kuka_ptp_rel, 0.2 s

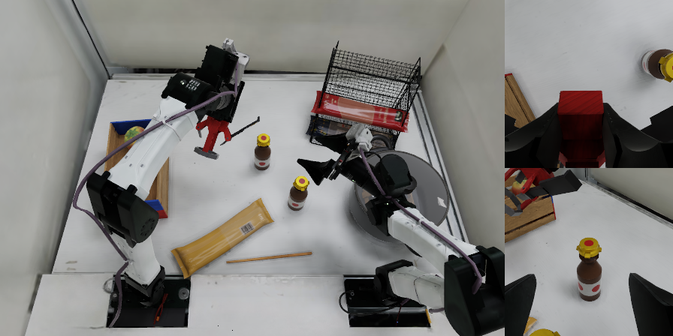R joints 17 65 24 48 -37 5, 303 -107 230, 60 80 9, 80 -60 -1, 80. L joints -30 103 112 -58 -13 -2, 405 119 258, 65 -13 -75, -34 -93 -13, 32. Camera -155 46 951, 49 -1 -87, 0 -100 1

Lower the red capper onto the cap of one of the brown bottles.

R: GRIP(79.8)
L: PTP_REL {A1 -3.44, A2 -4.68, A3 -9.84, A4 11.99, A5 -4.12, A6 -1.45}
L: GRIP(0.0)
